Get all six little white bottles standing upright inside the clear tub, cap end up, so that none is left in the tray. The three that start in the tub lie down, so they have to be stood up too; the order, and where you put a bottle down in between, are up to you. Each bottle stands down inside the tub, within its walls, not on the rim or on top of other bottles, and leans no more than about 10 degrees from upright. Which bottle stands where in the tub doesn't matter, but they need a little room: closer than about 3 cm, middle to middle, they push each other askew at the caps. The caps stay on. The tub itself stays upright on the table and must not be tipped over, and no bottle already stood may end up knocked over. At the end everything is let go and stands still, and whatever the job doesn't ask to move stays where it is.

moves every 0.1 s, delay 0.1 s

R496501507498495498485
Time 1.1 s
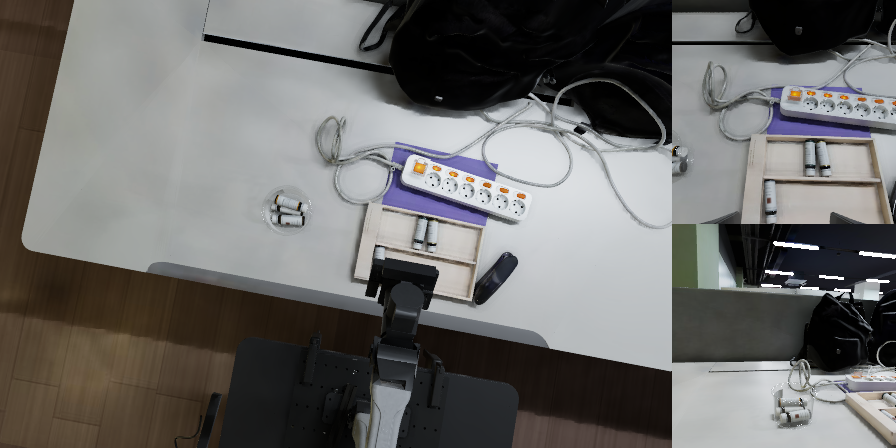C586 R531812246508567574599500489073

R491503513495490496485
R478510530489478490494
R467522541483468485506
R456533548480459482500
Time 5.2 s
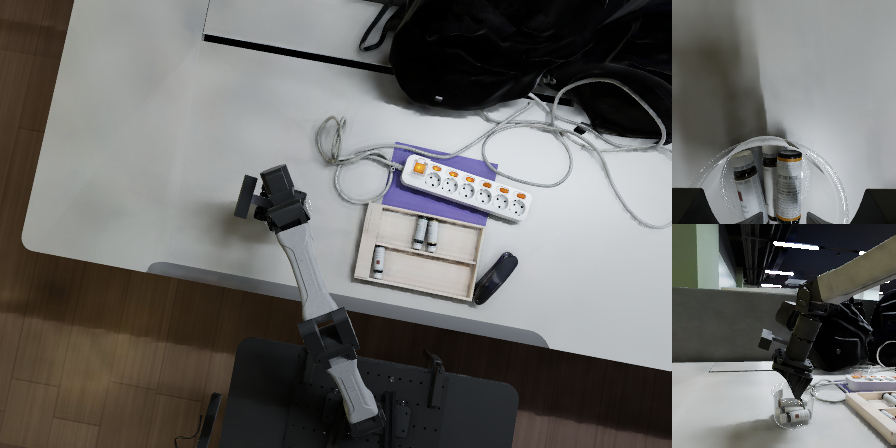C586 R471865282470594514523493597035

R491510509501501504500
R494506506500501503500
R496506504
R496504505
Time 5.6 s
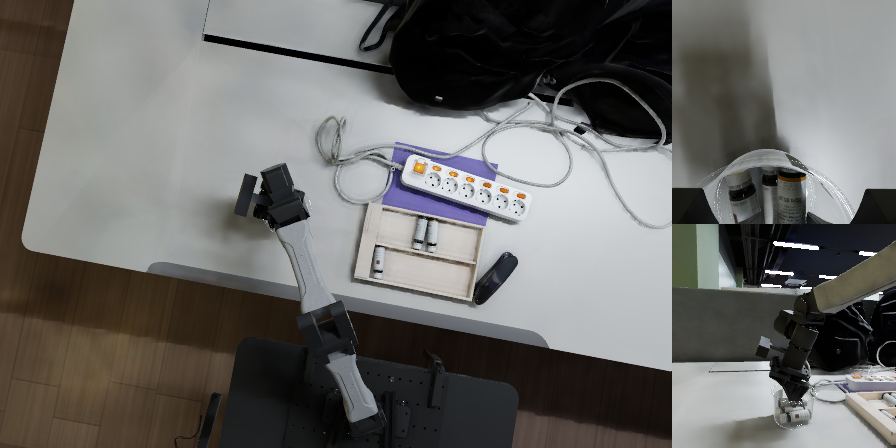C586 R470868283468594514522493597035

R496500506
R496499506
R496499506
R496499506
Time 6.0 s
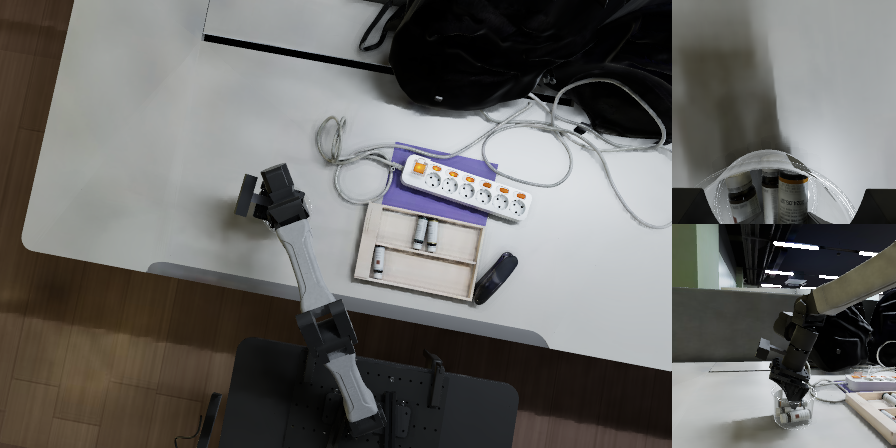C586 R470869284468594514522493597035

R497499505
R498498504
R499498502
R499499501
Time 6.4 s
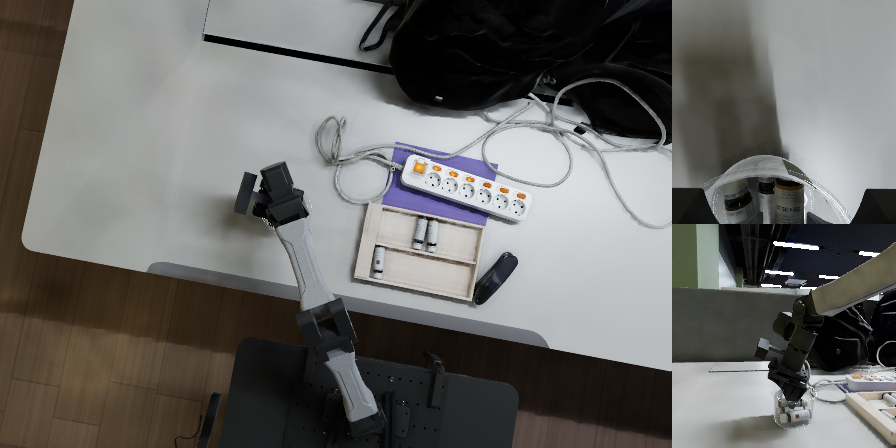C586 R469868284467593514524493597035

R500499501
hold
R500499501501500500477
R500500501501500500477
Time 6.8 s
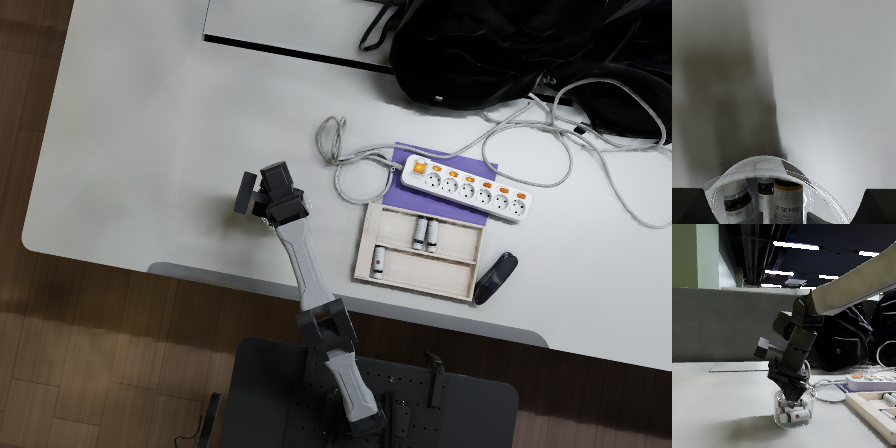C586 R469868285467593515524493597022

R500500499500500500490
R501500498500500499493
R501500498500500499493
R502501499500500499492
R502496499
R501491499501500500490
R500475498503500502490
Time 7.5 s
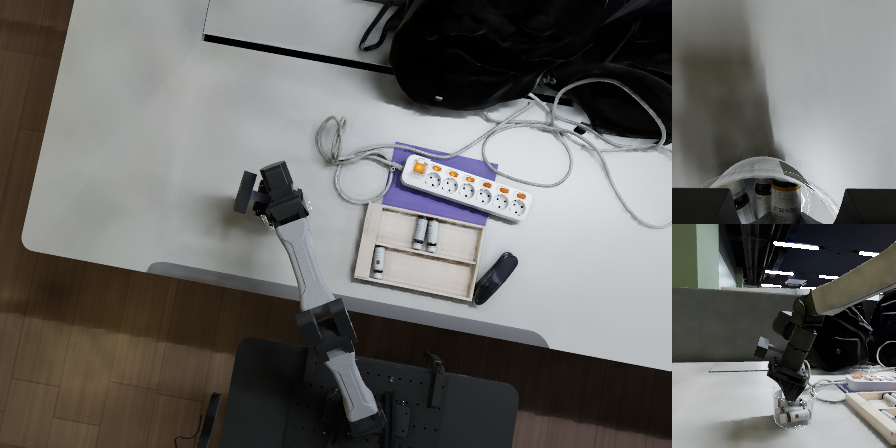C586 R469868285466593515524493597020

R499458497505500503490
R495438490507498504490
R490421485510496505490
R479422471510490506490
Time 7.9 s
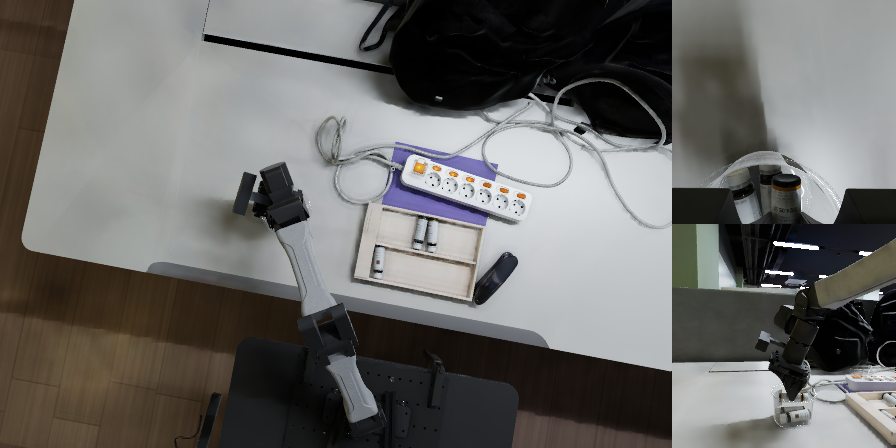C586 R469858284465592518524490597020

R467434456509484506490
R460461439504478503490
R459482433501474502490
R467503437498475500490
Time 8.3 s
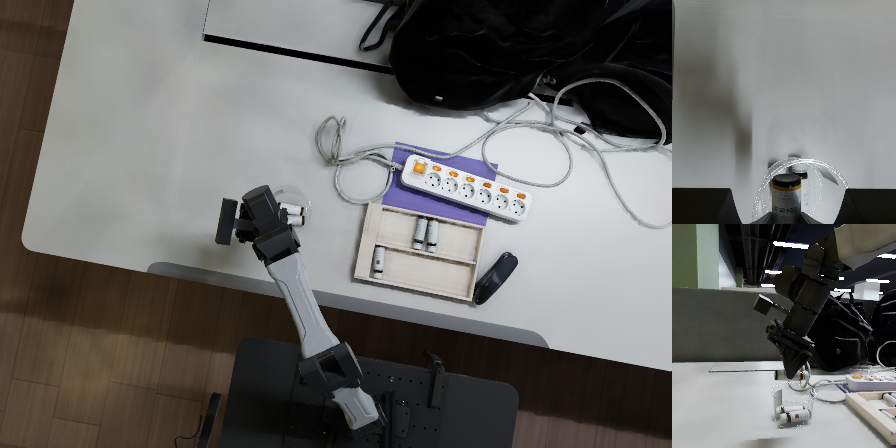C586 R460844270459589518511485598020

R475514443497478499490
R485524461496484498490
R491529476495489497490
R495533490495493497490
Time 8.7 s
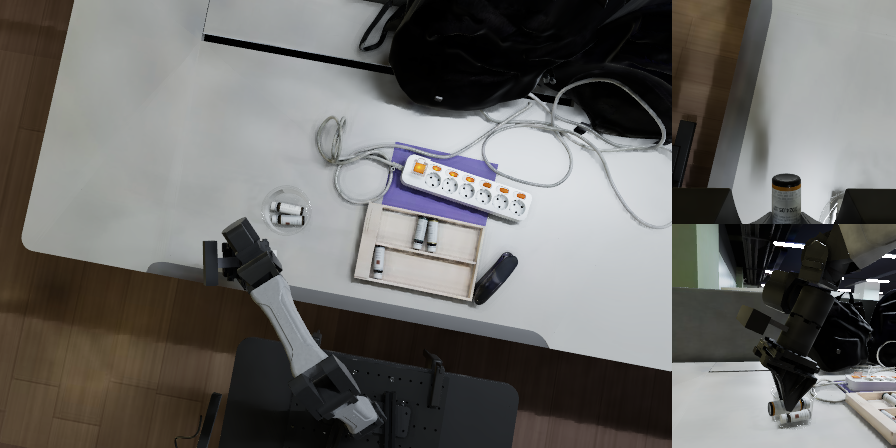C586 R452852252459591502489493599020

R498543496493495496490
R501550494492496495490
R501547494492497496490
R500533495495497497490
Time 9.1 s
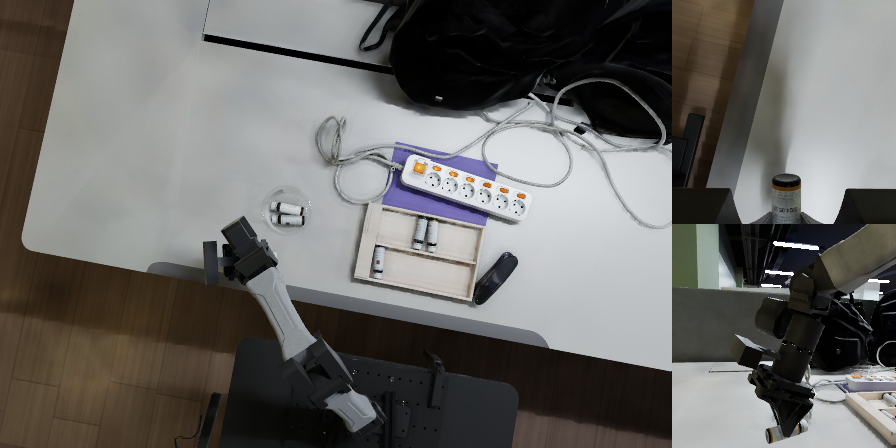C586 R452864252463593497488499599020

R500525496496497498490
R500516497498498499490
R499512497
R500508497
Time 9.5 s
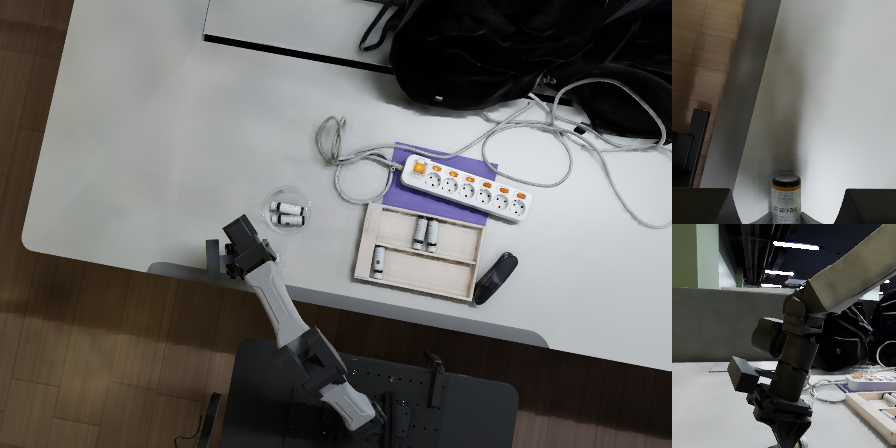C586 R451871252464593494487502599020

R501507495498498499490
R501507494497498499490
R501507494498498499490
R501506494498498499490
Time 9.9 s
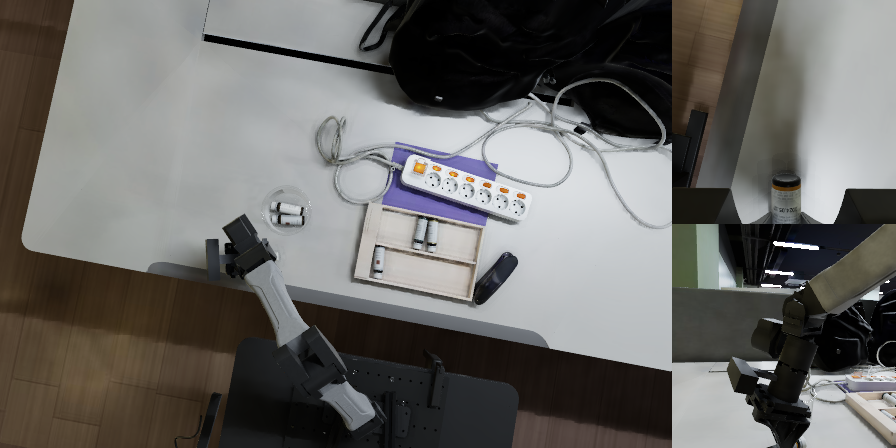C586 R451872252464593494488502599020

R501504495498498499490
R501504495
R501504495
R500502496
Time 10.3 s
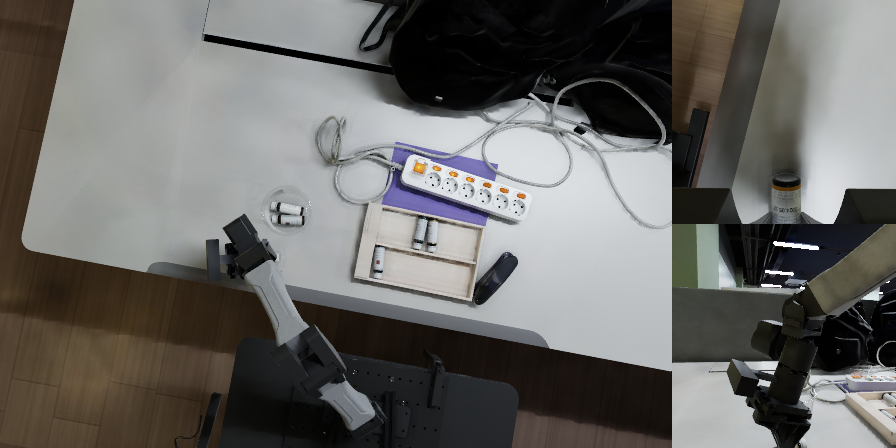C586 R452873252465593493487503599020

R500501497
R500501498
hold
hold
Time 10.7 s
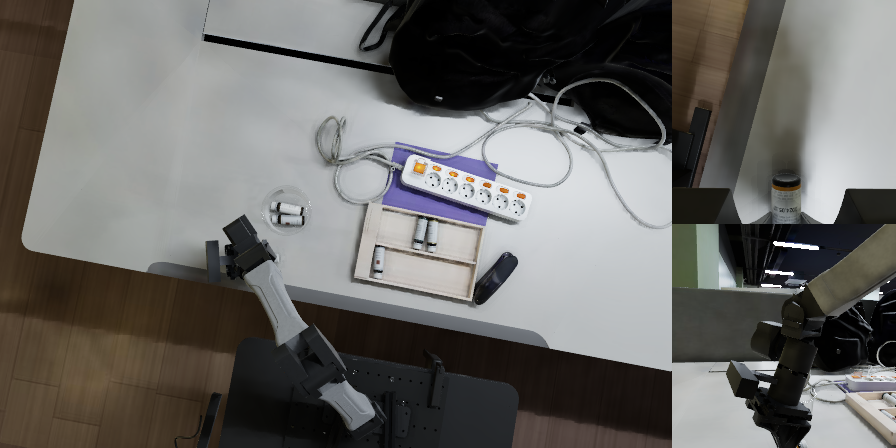C586 R452873251465593492486503599020

hold
R500501499500500500521
R500500500500500500521
R500500500500500500516
hold
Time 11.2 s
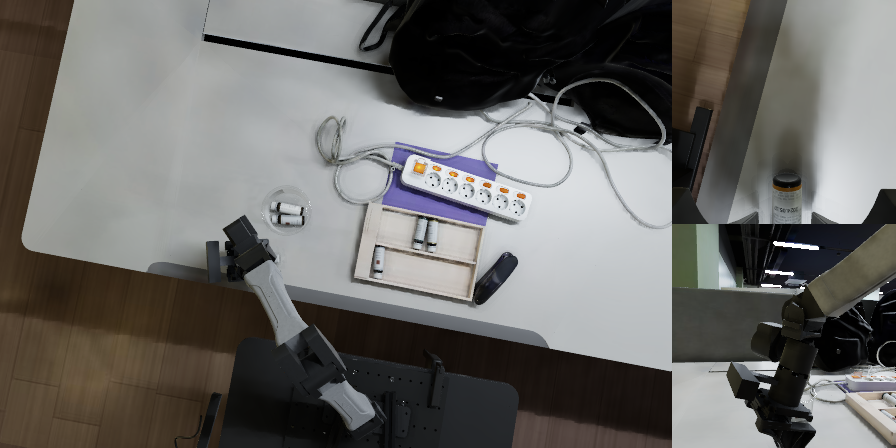C586 R452873251465593492486504599042

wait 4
R499495501501500501500
R499490502502500501500
R500473505505500503500
R501456508508501504500
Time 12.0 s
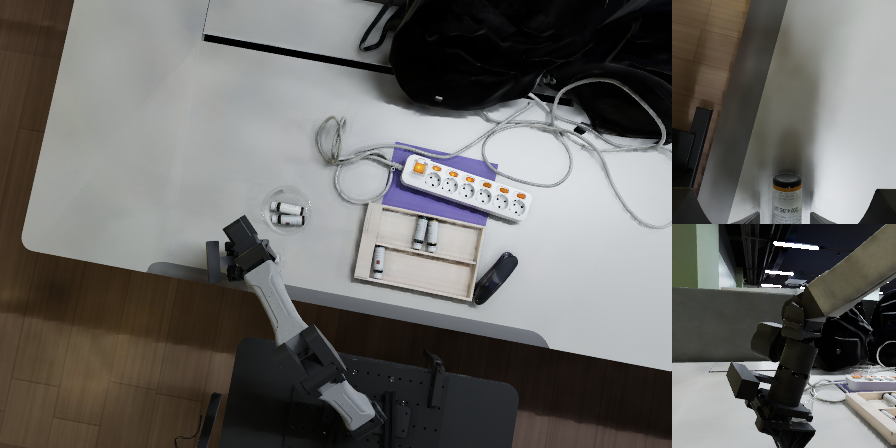C586 R452873250466593491486504599040

R507435520514504506491
R513419533520507507491
R524413543523511507500
R536414550524515505500
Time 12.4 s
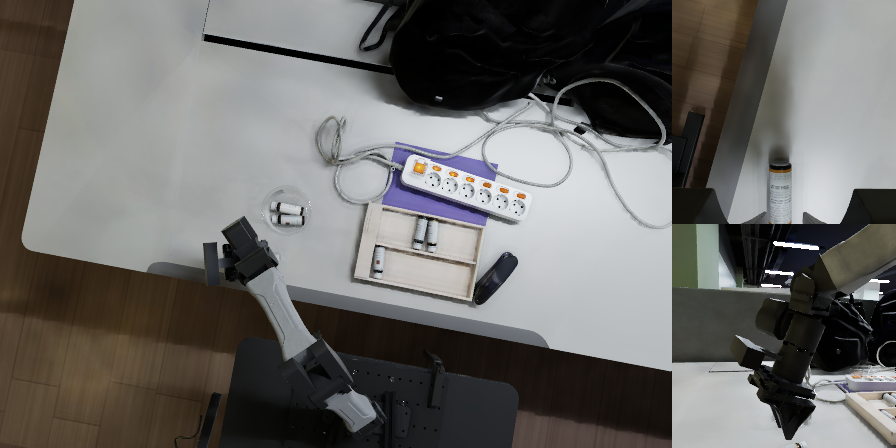C586 R453857254460592502488493599032

R546433554521518501500
R550451553517519498500
R553482550510519494500
R556505548505520492500
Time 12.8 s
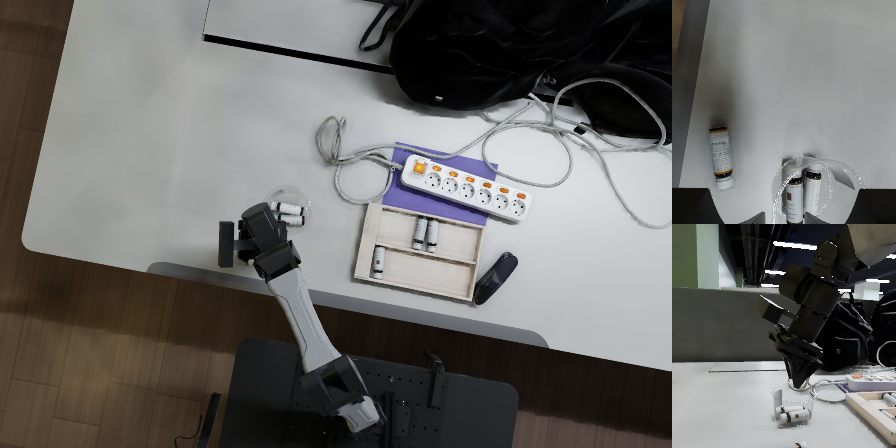C586 R465844270462590523503477597032

R547516538502517492500
R539520527500514493500
R524505519502510496500
R513492517505507499500
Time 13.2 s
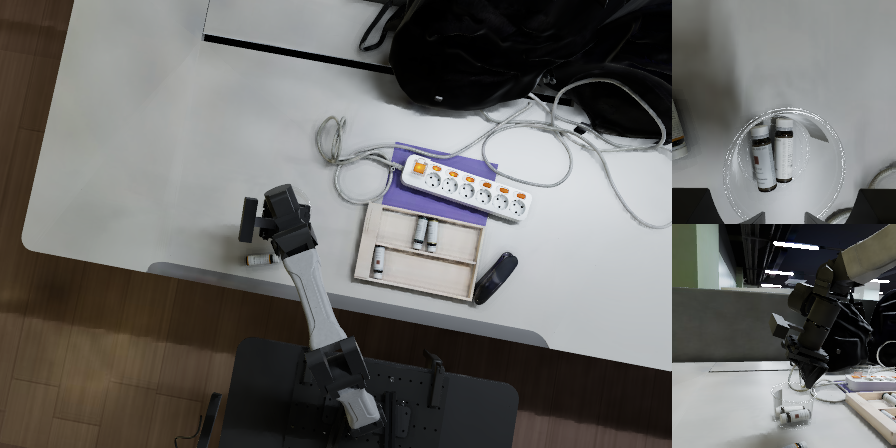C586 R477854276473593523513480597032

R508485516506505500500
R507486515505505500500
R508486514505505500500
R508488512505505500500
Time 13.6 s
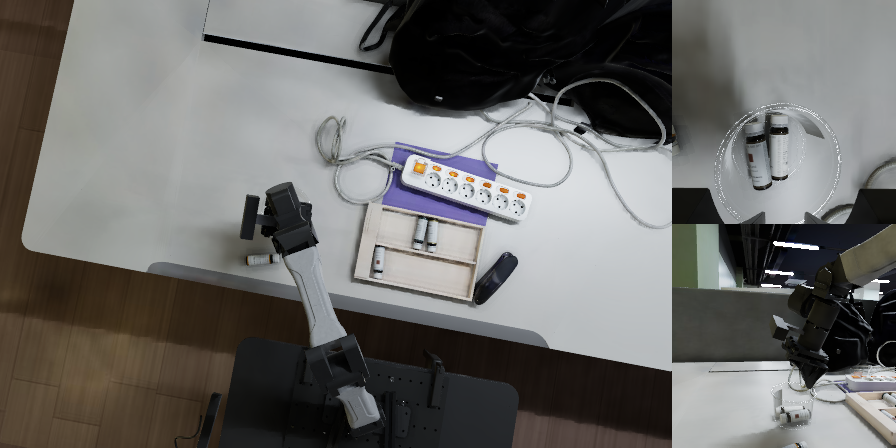C586 R477852278472593526514477596032

R508492508503504500500
R506494506502503500500
R502494504
R500497502
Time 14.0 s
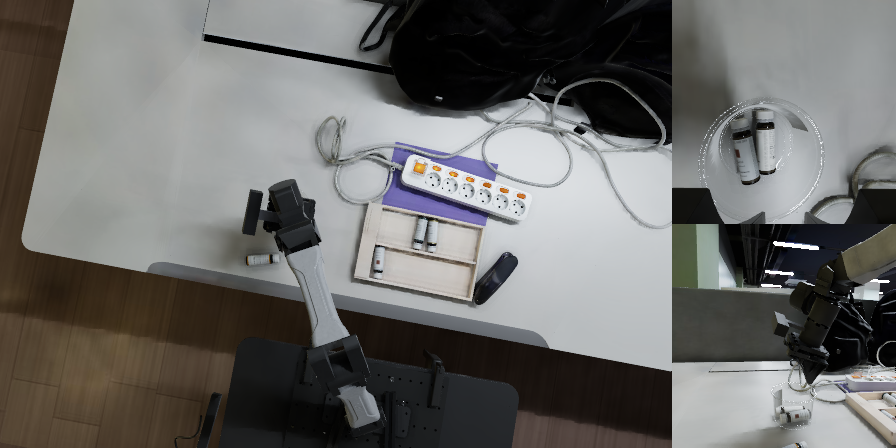C586 R479850281474592529517475595032

hold
hold
R493503500500498504500
R487506501499497507500
R474516500497494513500
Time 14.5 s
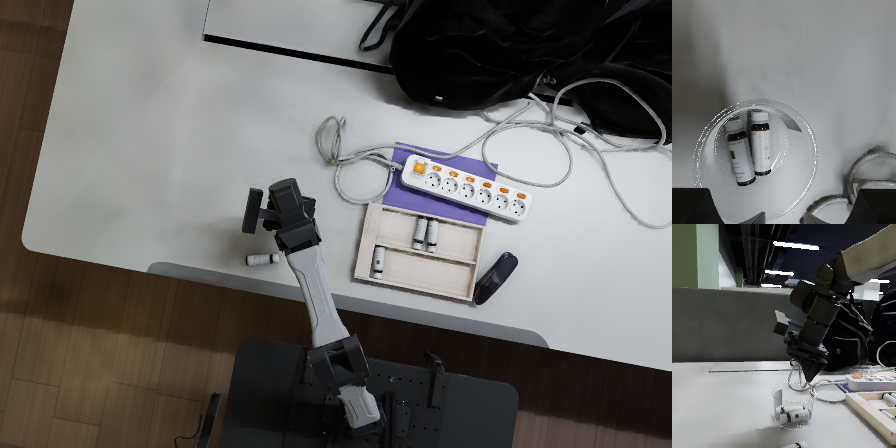C586 R478850282472591531517474595032

R464526498494492519500
R464539498492492518500
R470549495490492514500
R480552495490495509500
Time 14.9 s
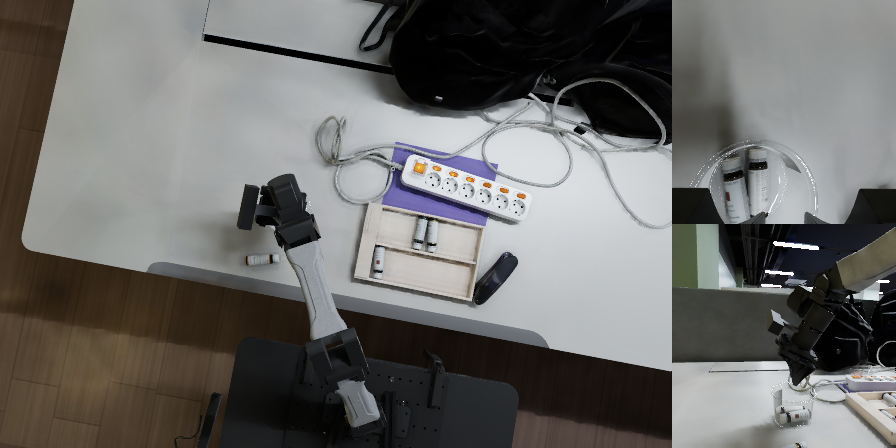C586 R470855285458586529516476596032

R487549495492496505500
R491540495494497503500
R494532495495498502500
R496525493495498502500
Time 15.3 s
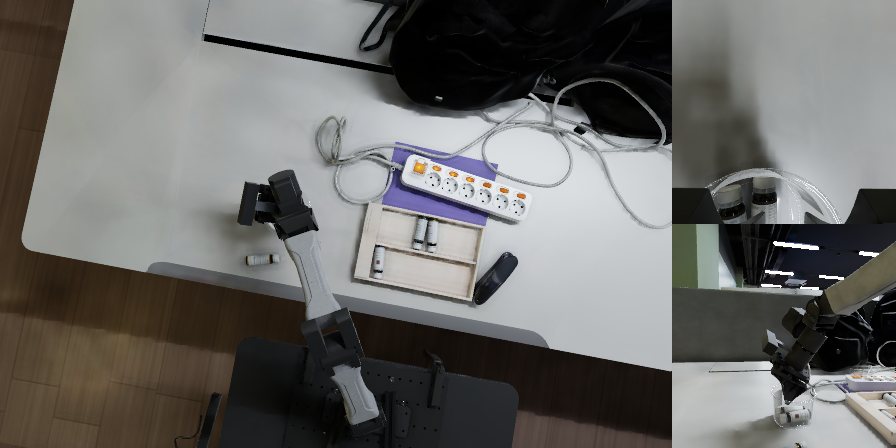C586 R466867286453585524515481597032

R496520492495498502500
R497516492496499501500
R497515492496499501500
R498515492496499501500
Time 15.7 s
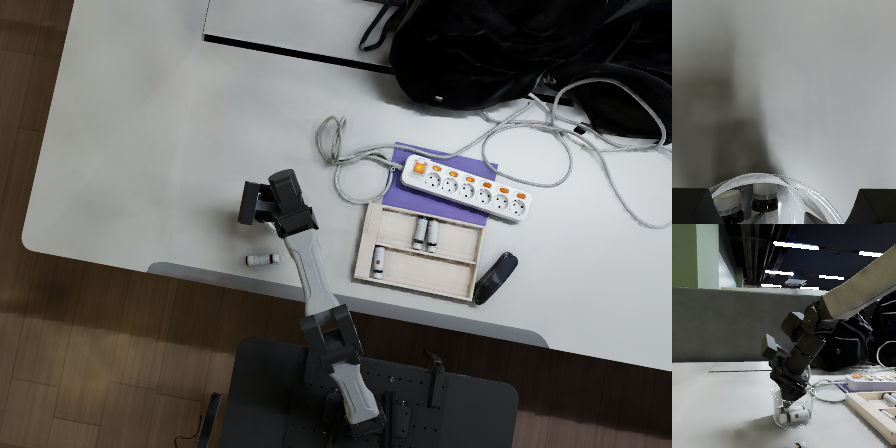C586 R465869287452585523515481597032

R498515491496499501500
R498515491496499501500
R499515491496499500500
R500515490495499500500
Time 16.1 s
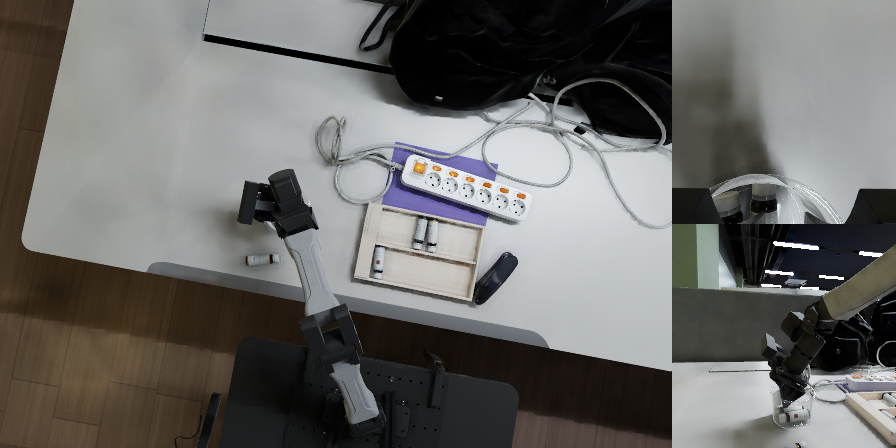C586 R465869287451584524515481597032

R500515490495499500500
R500514491496499499500
R500514491496499499500
R500513492496499499500
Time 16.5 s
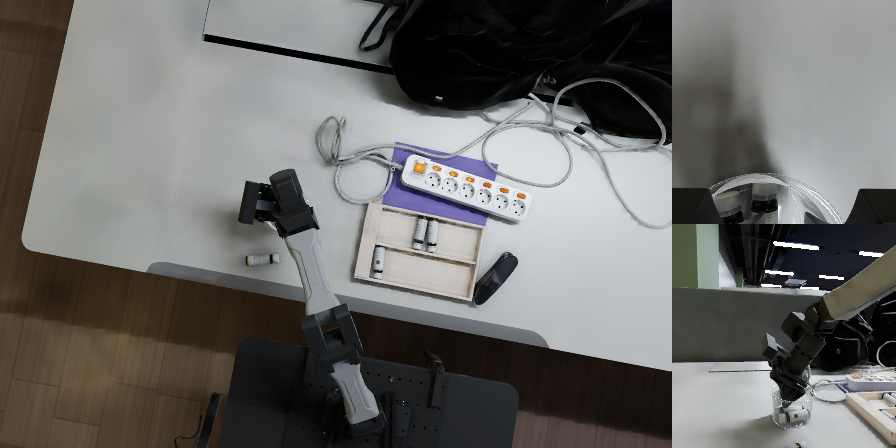C586 R465869287450584523515481597032

R501513491496499499500
R500513492496499498500
R500513492496499498500
R501513492496499498500
R501513492496499498500
R501513492496499498500
R500513492496499498500
R500513492496499498500
R501513492496499498500
R501510491496499498500
R500508490496499499500
R500501488496499499500
R499494486496498500500
R499489485496498500500
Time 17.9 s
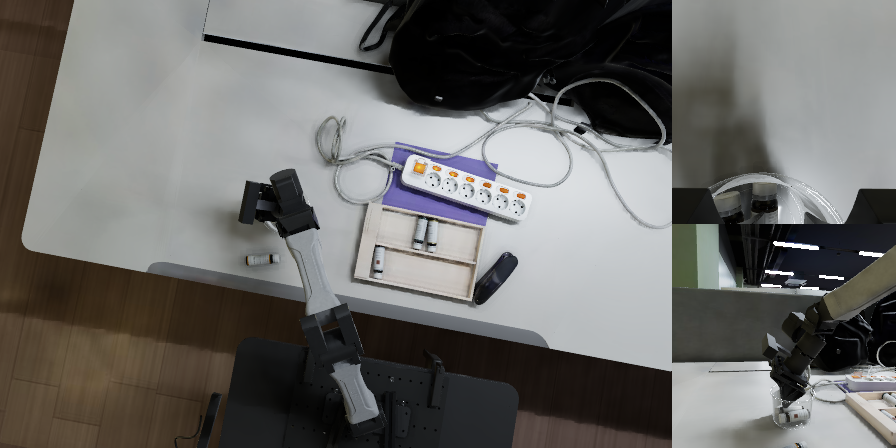C586 R465869287450583523515482597031

R498483485497498501500
R499483488
R497477499503499501500
R496475507505499501500
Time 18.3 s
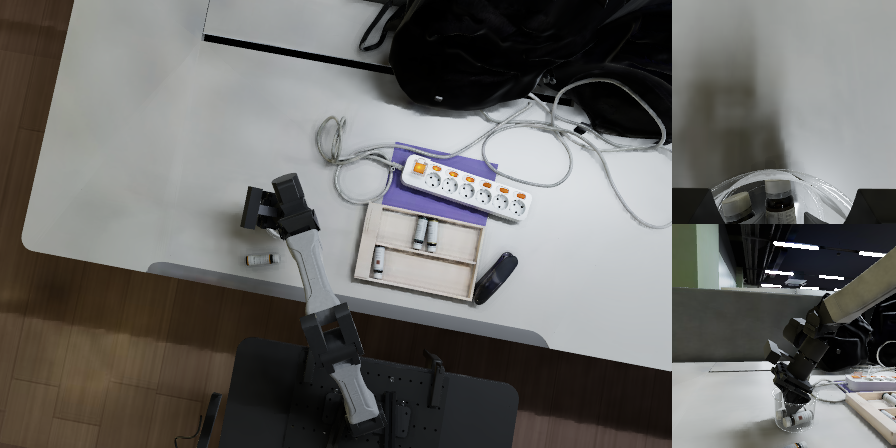C586 R466872281450585515514491599031

R497479509506500501500
R496483510506500500500
R496488510505500500500
R497492511505500500500
R498496512505500499500
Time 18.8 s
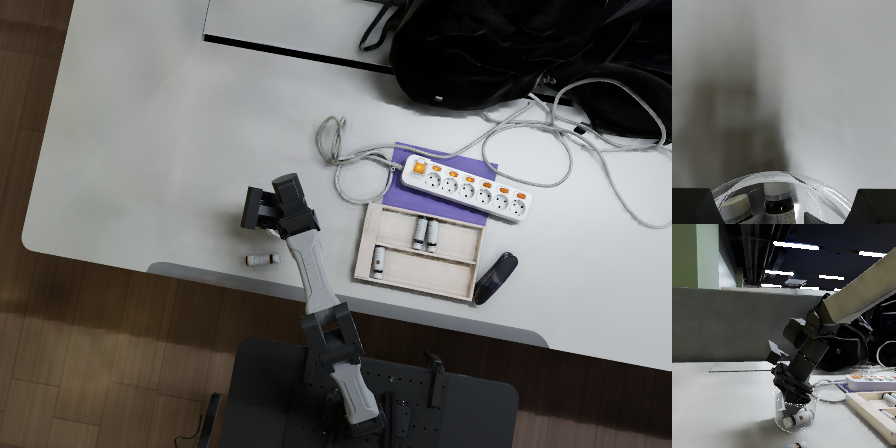C586 R466873281450585515514491599031

R498495511505500499500
R498495510504500499500
R499495509504500499500
R499494508504500499500
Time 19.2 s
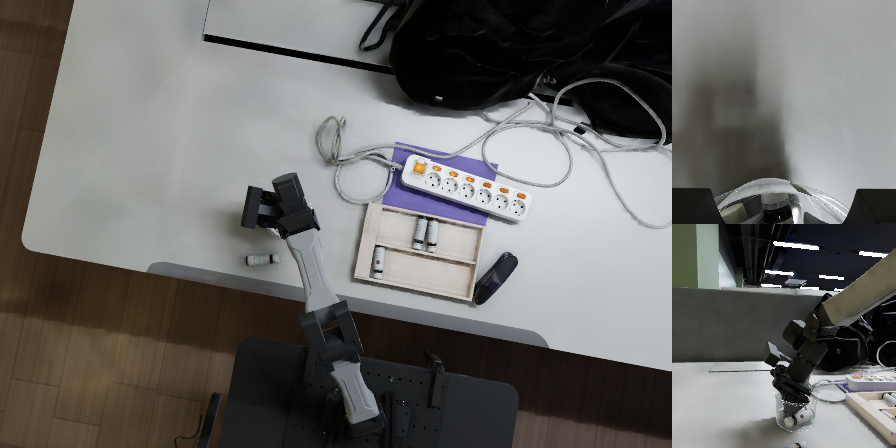C586 R465874282450585516514490599031

R499494508504500499500
R499494507503500498500
R499494506503500498500
R500494507503500498500
R501494507503500499500
R501494507503500499500
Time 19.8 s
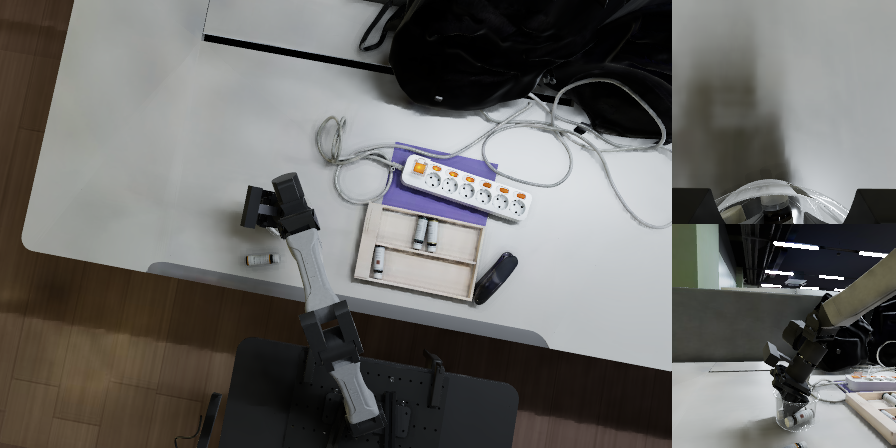C586 R465874282450585516514489598031

R501494506
R500494505
R500494504
R499495503
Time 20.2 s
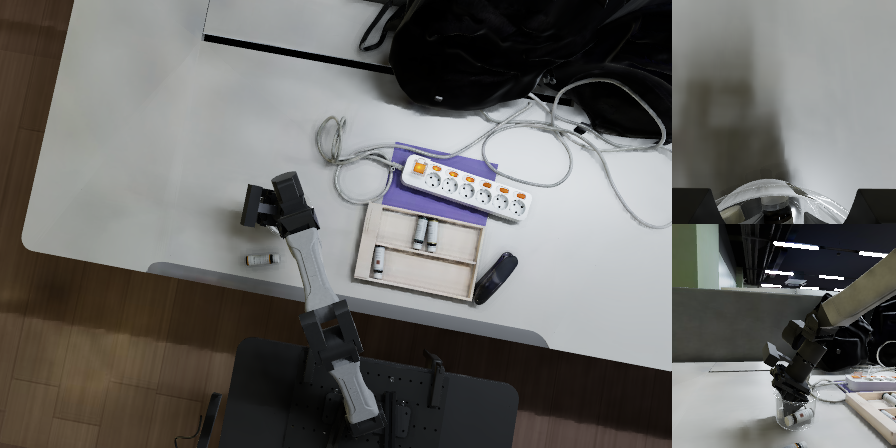C586 R466874283451585517514488598031

R499495502
R498495502
R498495501
R498495501
R498496501
R498496501
R498496501
R498496500
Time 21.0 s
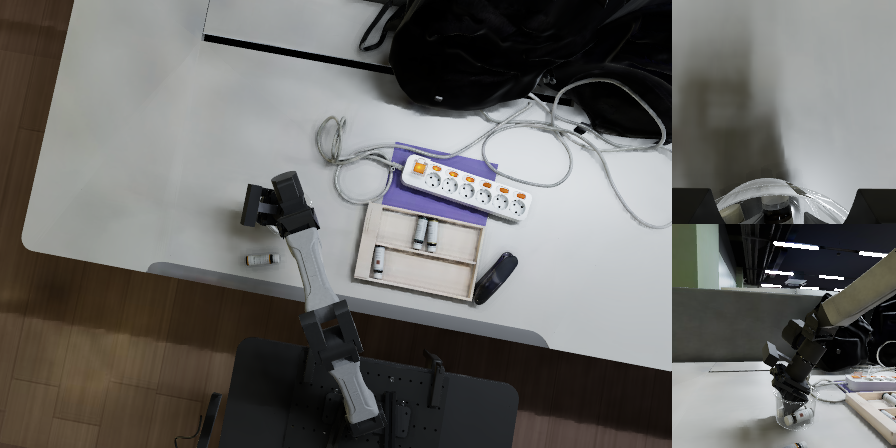C586 R466873284451585518514487598031

R498497500
R499497500
R499497500
R499497500
R499497500
R500498500
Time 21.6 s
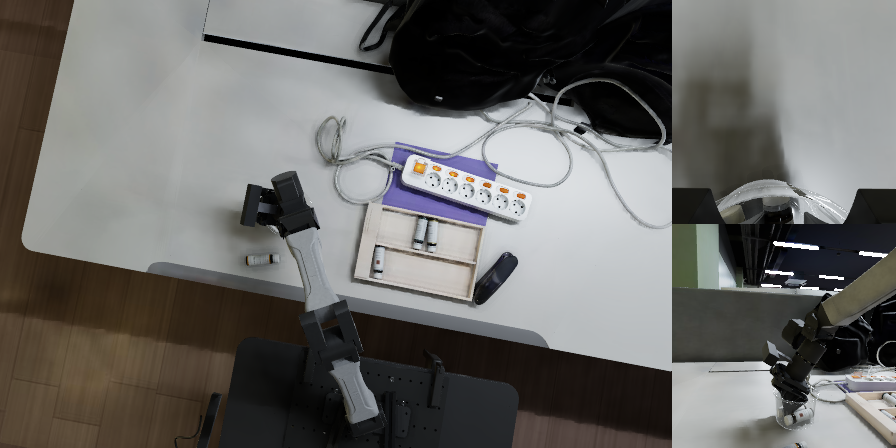C586 R465873284451585518514487598031

R500498500
R500498500
R500498500
R500498500
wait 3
R500498500500501500481
R500498500500501500481
R500498500500501500493
R500498500500500500495
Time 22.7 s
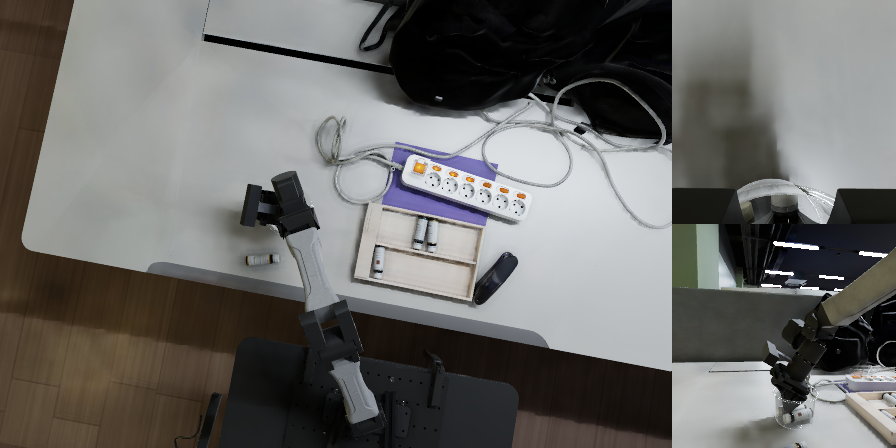C586 R465873284451585518514487598017

R500498500500500500495
R500499500500500500495
R500493500501500500505
R499489500
R499471498503500502500
R497455497504499503500
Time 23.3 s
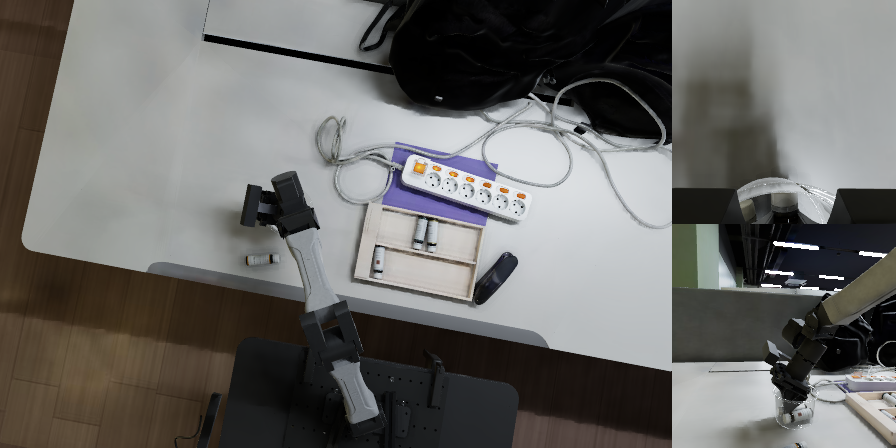C586 R466872283451585517514488598017

R497436495507499505500
R497426494509498506500
R502434483509498506500
R509448471507498505500
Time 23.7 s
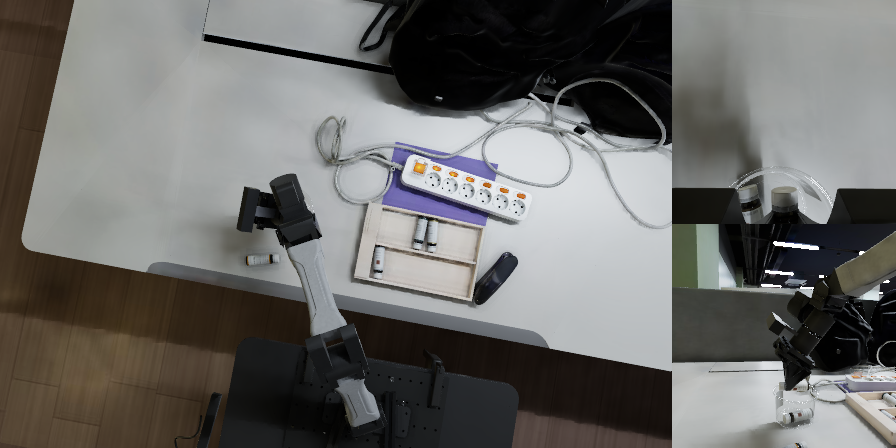C586 R465852282447581524514481597017

R519479448500497503500
R524504435495496501500
R528525432492495499500
R528532438492496499500
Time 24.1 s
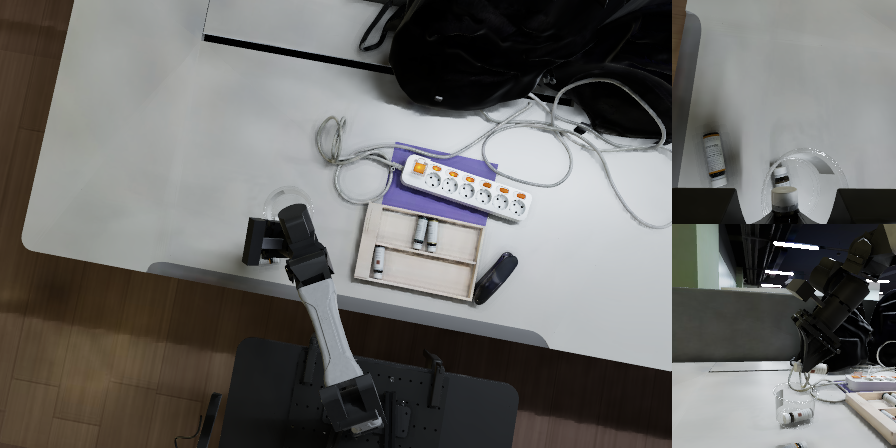C586 R470840264443579524512479597017

R520541457491497499500
R513547472490498498500
R507555487488498498500
R506562492486499497500
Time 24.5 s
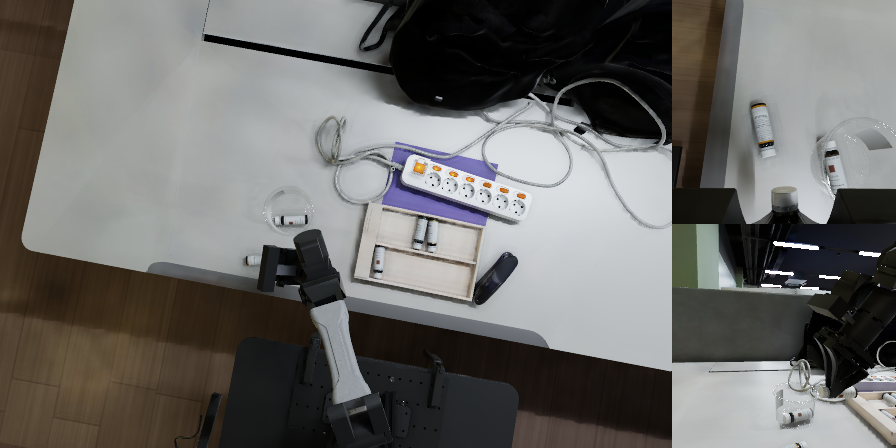C586 R476849251444581516509486599017

R506566494486499497500
R507564492486500497500
R507552491489500497500
R506544491490500498500
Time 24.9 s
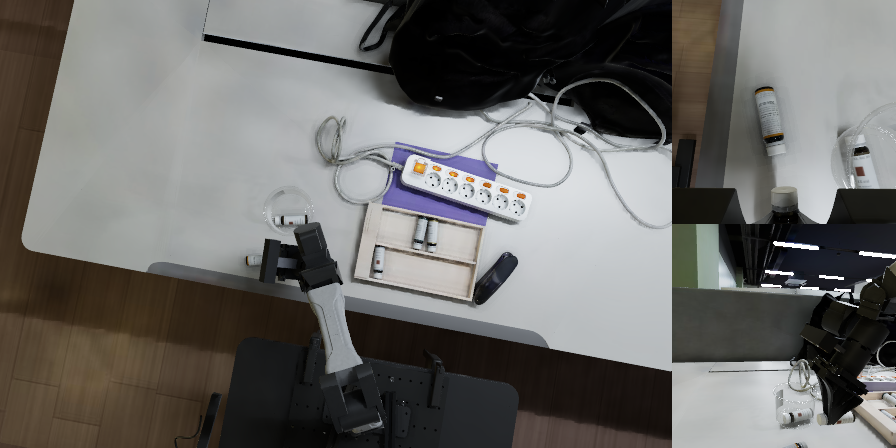C586 R476862252446584509508495600017

R506535491492500498500
R506531492493500498500
R506525492494500499500
R506522492495500499500
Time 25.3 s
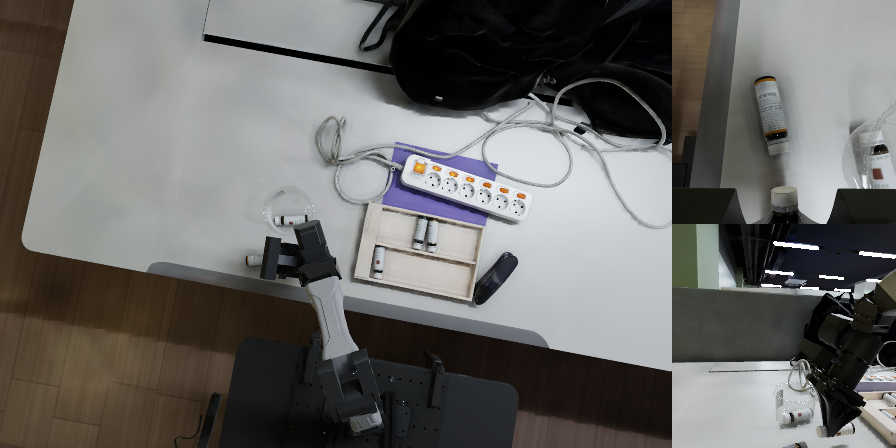C586 R476868251447584506508498600017

R506521493495500499500
R506521492495500499500
R506521492495500499500
R506521492495500499500
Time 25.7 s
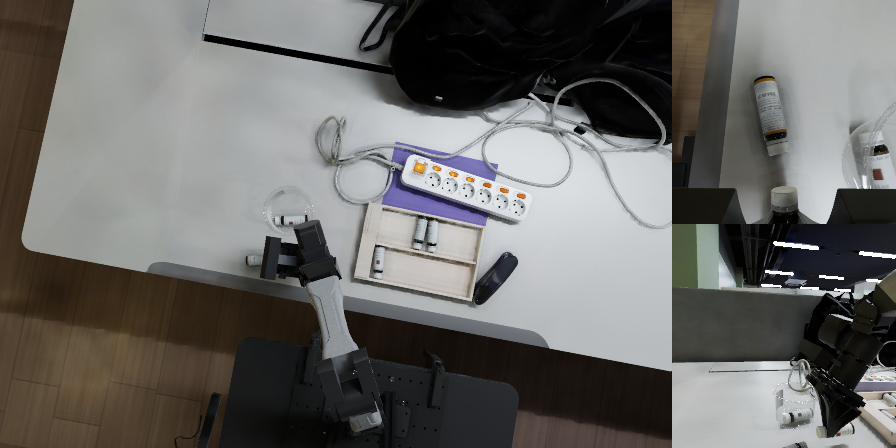C586 R476868252447584506508498600017

R506518491495500499500
R504511494497500499500
R501504498
hold
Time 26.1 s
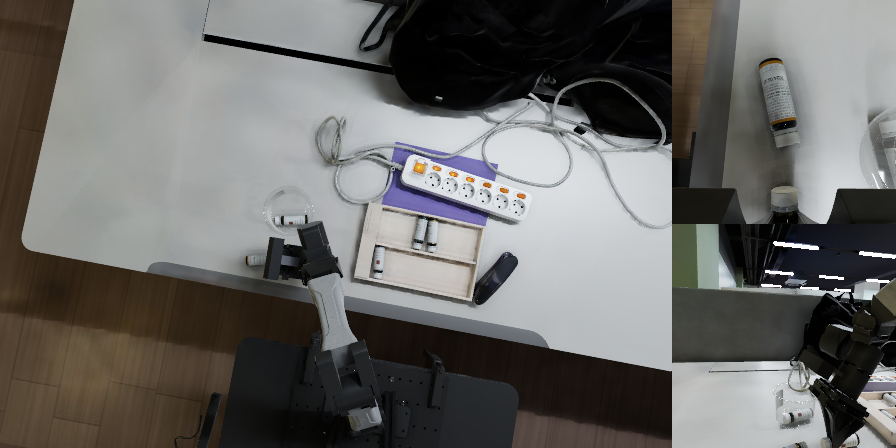C586 R477873249448585502508502600017

hold
hold
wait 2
R500500500500500500524
R500500500500500500524
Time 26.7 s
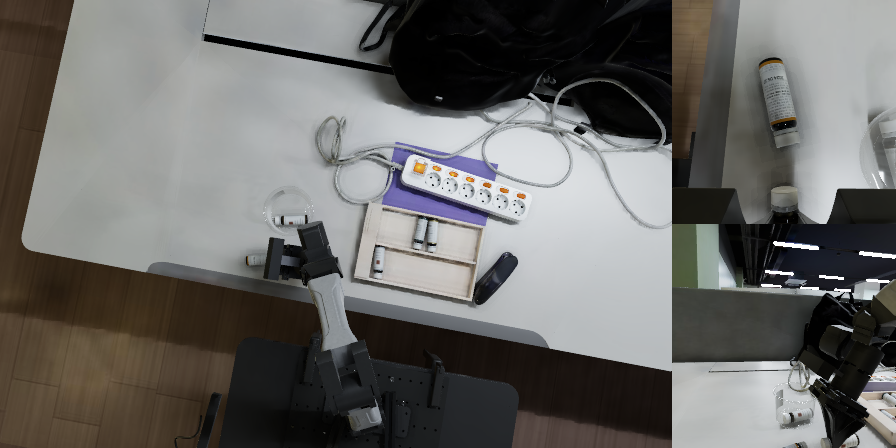C586 R477873249448585502508502600025

R500499500500500500515
hold
hold
hold
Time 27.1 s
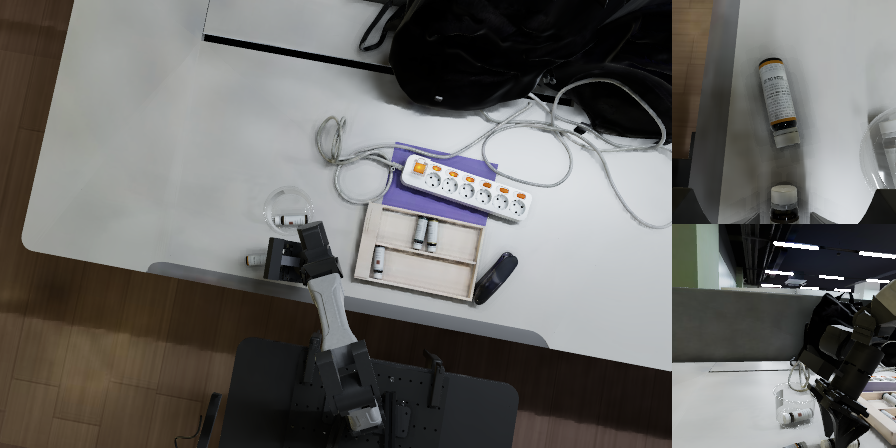C586 R477873249448585502508502600041

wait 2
R500495501
R500490502502500501500
R499472504506500502500
R499454505509500503500
R498438513512500502491
R497432522513500501491
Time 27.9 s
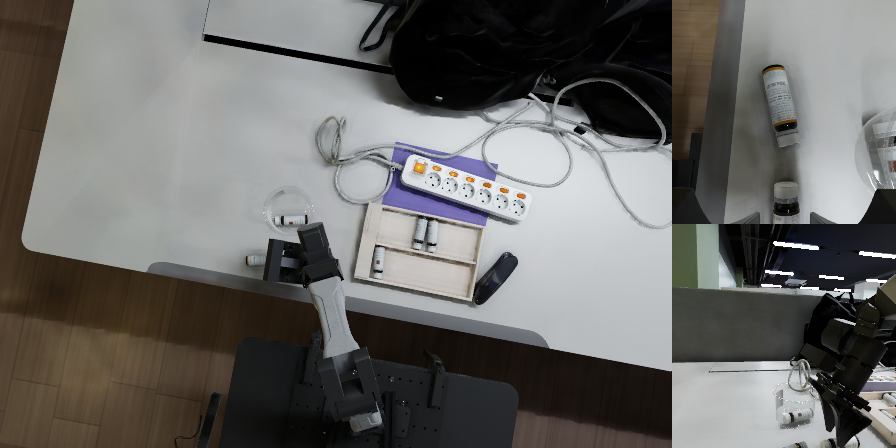C586 R477865249447584505508499600033

R495442540509499497500
R494451553506499493500
R494468560503499490500
R496486554499498487500
